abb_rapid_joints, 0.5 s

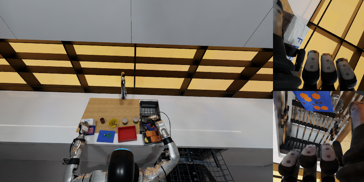R joints -60 -63 41 13 -14 3 46, 391 -183 117, -4 16 -99, -98 -17 1, 52, tips -10 -63 143, -9 -130 145, 3 -82 91, 19 -84 92, 32 -91 84. L joints 3 70 6 1 87 0 -2, 349 390 113, 50 63 -59, 87 -32 38, 65, tips -9 62 141, -9 144 141, 6 89 85, 19 95 84, 32 100 78. Camera -66 -42 963, 71 -1 -71, 1 -100 3
T_ROB_R: MoveAbsJ [-59.6,-63.1,41.1,12.7,-14.3,3.4,46.1], vmax, fine, tool0;
T_ROB_R: g_MoveTo 51.6;
T_ROB_R: Set_thumb [-9.8,-63.2,143.4];
T_ROB_R: Set_index [-9.2,-129.6,145.1];
T_ROB_R: Set_middle [3.4,-82.5,91.3];
T_ROB_R: Set_ring [18.7,-84.1,91.8];
T_ROB_R: Set_little [31.9,-91.1,84.5];
T_ROB_L: MoveAbsJ [2.5,70.1,5.7,1.4,87.0,0.0,-1.6], vmax, fine, tool0;
T_ROB_L: g_MoveTo 65.0;
T_ROB_L: Set_thumb [-9.4,62.5,140.7];
T_ROB_L: Set_index [-9.2,143.9,141.3];
T_ROB_L: Set_middle [5.9,88.8,85.3];
T_ROB_L: Set_ring [18.9,95.1,84.5];
T_ROB_L: Set_little [32.4,100.1,78.4];

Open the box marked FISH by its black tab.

T_ROB_R: g_MoveTo 54.1;
T_ROB_R: Set_thumb [-9.7,-63.5,143.4];
T_ROB_R: Set_index [-9.1,-129.3,145.1];
T_ROB_R: Set_little [31.9,-91.1,84.6];
T_ROB_L: MoveAbsJ [8.4,78.2,11.6,-2.5,77.3,-7.4,-7.2], vmax, fine, tool0;
T_ROB_L: g_MoveTo 67.9;
T_ROB_L: Set_thumb [-9.2,63.0,140.7];
T_ROB_L: Set_index [-9.0,143.3,141.4];
T_ROB_L: Set_ring [18.9,95.1,84.4];
